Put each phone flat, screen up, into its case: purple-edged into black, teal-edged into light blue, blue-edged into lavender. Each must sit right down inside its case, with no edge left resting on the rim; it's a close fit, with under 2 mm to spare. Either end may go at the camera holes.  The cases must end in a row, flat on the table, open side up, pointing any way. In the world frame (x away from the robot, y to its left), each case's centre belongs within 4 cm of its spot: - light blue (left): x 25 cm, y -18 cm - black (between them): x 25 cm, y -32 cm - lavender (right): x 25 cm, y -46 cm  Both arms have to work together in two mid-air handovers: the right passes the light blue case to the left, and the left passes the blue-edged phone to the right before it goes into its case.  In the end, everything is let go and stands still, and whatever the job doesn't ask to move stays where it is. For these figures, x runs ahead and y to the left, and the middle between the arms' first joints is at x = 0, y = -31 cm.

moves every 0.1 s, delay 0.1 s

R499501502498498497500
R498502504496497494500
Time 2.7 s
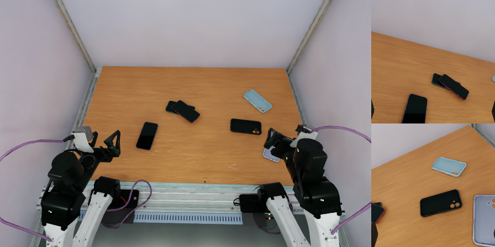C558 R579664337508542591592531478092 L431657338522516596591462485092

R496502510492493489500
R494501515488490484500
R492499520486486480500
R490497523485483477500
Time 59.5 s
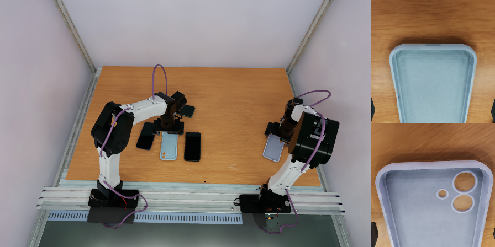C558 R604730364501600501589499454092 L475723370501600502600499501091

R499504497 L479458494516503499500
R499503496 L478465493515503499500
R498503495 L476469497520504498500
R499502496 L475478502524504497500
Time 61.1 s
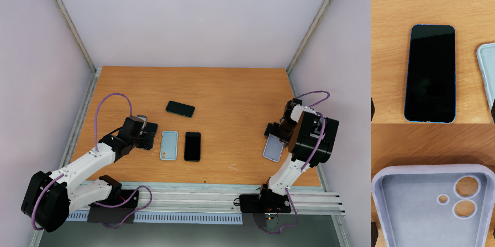C558 R604731363501600500589499454092 L447712365512576564599498484091

L501497510510501497500
L503495510509501497500
L504497510507500497500
L503496509506500497500
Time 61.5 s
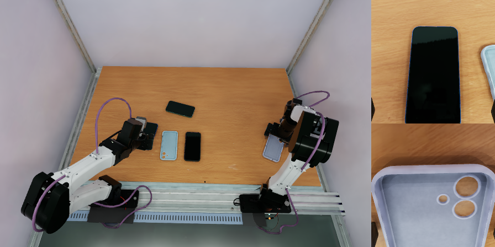C558 R604731363501600500589499455092 L446714366513573567599498483091

L503498508506500497500
L503500507505500497500
L502500506505500498500
L503497507505500498500
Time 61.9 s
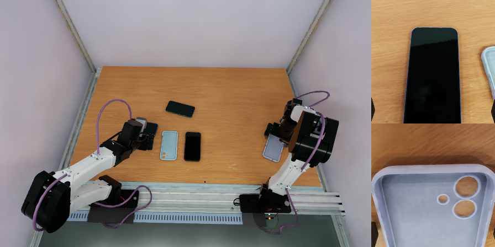C558 R604731363501600500589499455092 L446715366513572568599498483091

L503494507505500498500
L503494506504500498500
L502495506504500498500
L502495506504500498500
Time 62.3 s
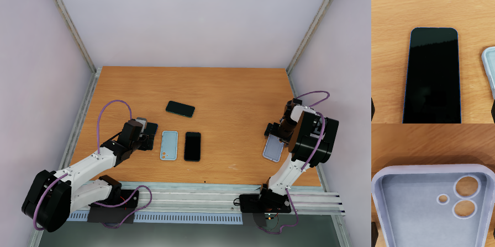C558 R604731363501600500589499455092 L447716366513572568599498483091

L502494506504500498500
L502494506504500498500
L502495505504500498500
L502495505504500498500
L502495505504500498500
L502495506504500498500
L502494506504500498500
L502495505504500498500
L501496504503500498500
L501496504503500498500
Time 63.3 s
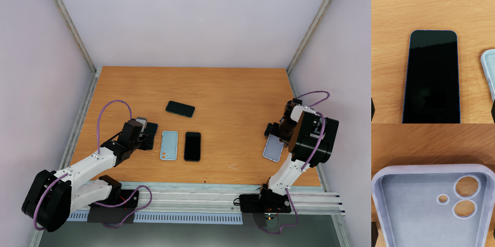C558 R604731363501600500589499455092 L447715367514571569599497483091

L501496503
L502496503
L502496503
L502496503
L502496503
L502496503
L502496503
L502495503
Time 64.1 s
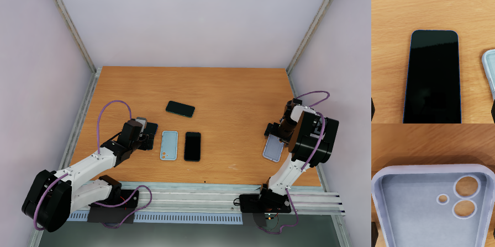C558 R604731363501600500589499455092 L447716367514571569599497483091

L502496503
L502496502
L502497502
L501497501
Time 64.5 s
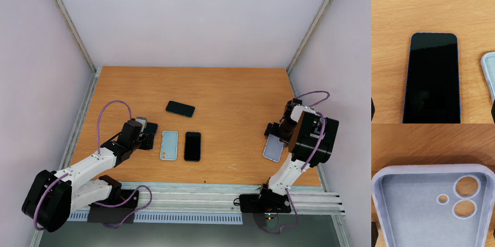C558 R604731363501600500589499455092 L447715367514570570599497483091

L501497501
R500500500500500500476 L500506497
R500500500500500500476 L499515493501501499500
R500500500500500500485 L497527489
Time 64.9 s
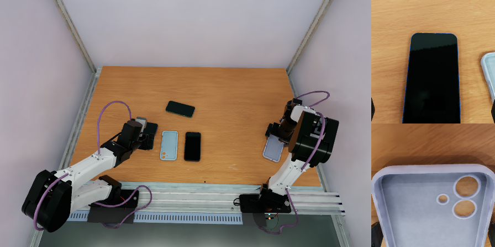C558 R604731363501600500589499455079 L446716367514570570599497483091

R500500500500500500493 L498531489501502499500
R500489500500500500493 L501527496502502498500
R500479500500500500494 L504523502503502498500
R499464500500500500504 L506513507504502497500
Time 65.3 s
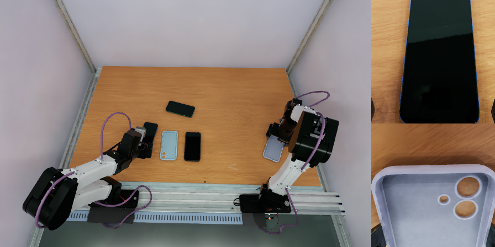C558 R604731363501600499589499455075 L444728362513572568599499483091

R498451502501499500490 L507505509505502496500
R497444504 L507500509505502496500
R484449502502497500504 L506499506503501497500
R472458498500495500500 L505499503502501498500
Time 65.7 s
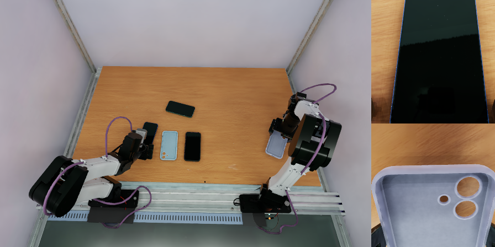C558 R604720364501600500589499455075 L444732363514570570598498483091

R461464496499493501500 L504499501
R467472498500495501500 L504500500
R467480500501496500500 L503500500
R464487500502496500500 L503500500
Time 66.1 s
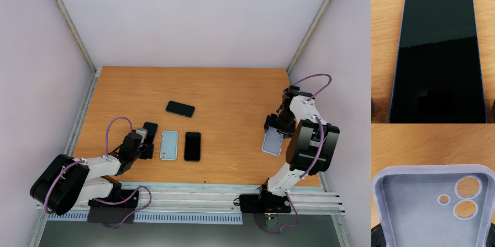C558 R595711363501600499593499462075 L445731364514570570598497483091

R456490501502495500500 L503500500
R451492501502494501500 L503501500
R452495498501495501500 L503501500
R454497497501496501500 L503501500
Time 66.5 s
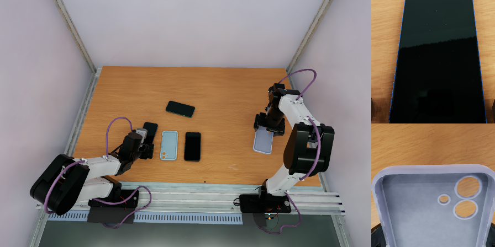C558 R582710364501600500596499471075 L445731364514569571598497483091

R453498497501496501500 L503500499
R453497498501496501500 L503500499
R454497499501496501500 L503500499
R453497500501495501500 L503500499
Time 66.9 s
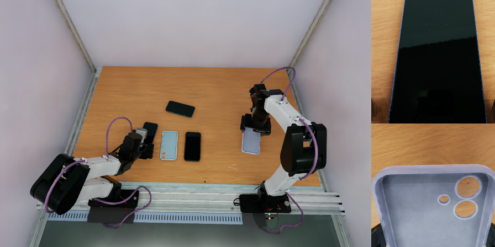C558 R568710363501600499598499480075 L445731364514569571598497483091

R452498502501495501500 L503500499
R452498504501495501500 L503500499
R452501505501496502500 L502500499
R452503504502496502500
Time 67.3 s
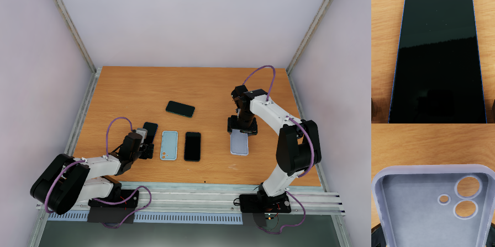C558 R555710362501600499599498490075 L445731364514569571598497483091

R456503505502497502500
R456511506502497502500
R458517509503497503500
R467516509503498503500
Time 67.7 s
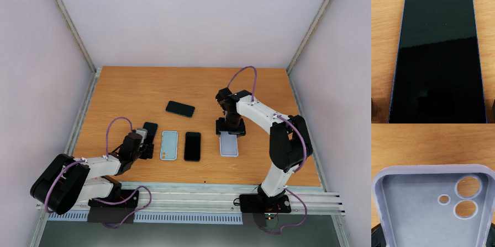C558 R543714361502600497600497497075 L445732364514569570598497483091

R476519509504500503500
R484521509504501503500
R488524507503502503500
R489521505
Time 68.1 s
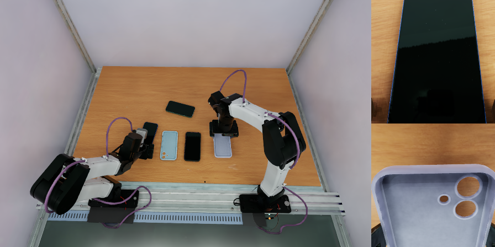C558 R538719363502600499600498499075 L445732364515569570598497482091

R489518505
R489515505502501502500
R490515504
R491515503
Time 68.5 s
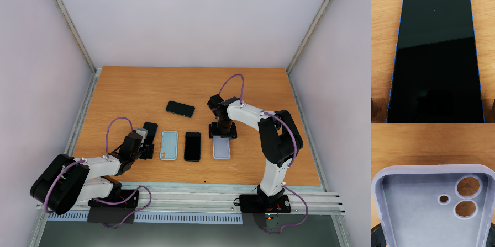C558 R538724363502600499600498498075 L445731364515569570598497482091

R492512502
R492511502
R492511502
R492512502
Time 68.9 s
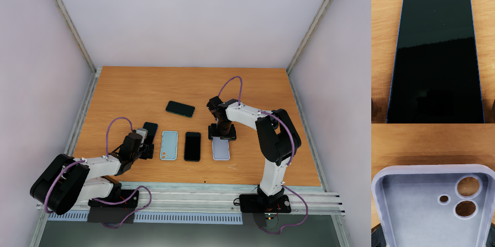C558 R538727363502600499600498498075 L445731364515569570598497482091

R492510502
R493507502
R492504502
R493504501
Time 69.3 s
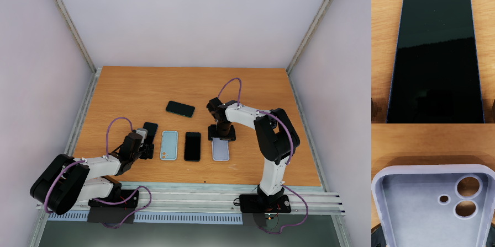C558 R537729364501600499600499498075 L445731364515569570598497482091

R493504500
R493504500
R493503500
R493503500
R493503500
R493503500
R493503500
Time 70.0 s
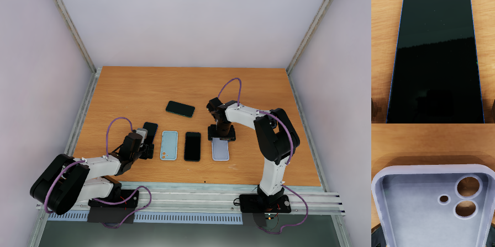C558 R537729364501600500600499498075 L445731364515569570598497482091

R494503500
R496502501
R498501501
hold
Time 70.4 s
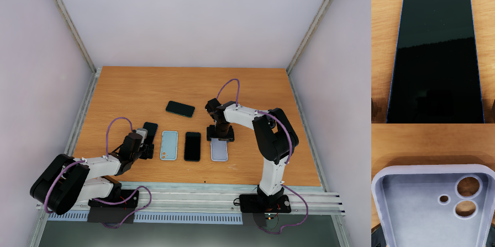C558 R536730364501600500600499498075 L445731364515569570598497482091

hold
hold
hold
R500500500500500500518 L500500500500500500469
R500500500500500500518 L500500500500500500469
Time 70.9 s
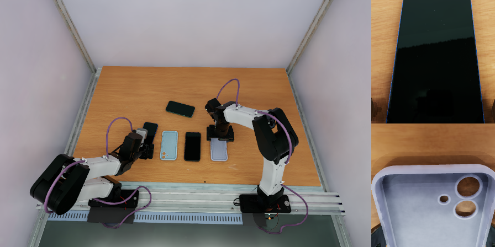C558 R536730364501600500600499498077 L445731364515569570598497482085

R500500500500500500514 L500500500500500500481
L499500500500500500490
R500490500 L499489500500500500490
R500479500 L499477500500500500490
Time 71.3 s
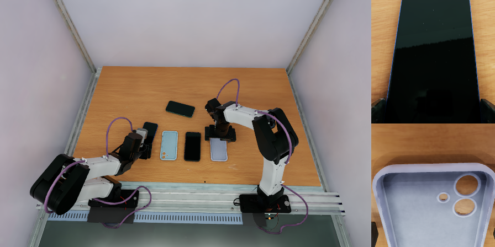C558 R536730364501600500600499498092 L445731364515569570598496482071

R499458500500501501500 L502455498500501500490
R497437501 L506435501502502500490
R490422502502508504500 L521429490503509499490
R485415500503514505500 L531438474501515500490
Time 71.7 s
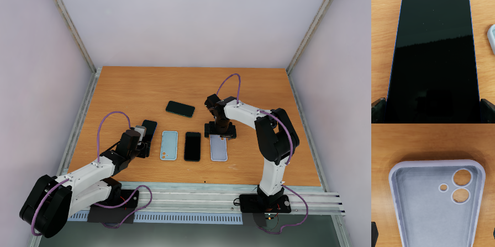C558 R535722366501600501600499496092 L446720362518569571598496479071

R479427497501522506500 L540463454497521503490
R475440495500528506500 L541478446496522505490
R473451495499533506500 L544485451498521504490
R472457497498536507500 L547483460501519502490
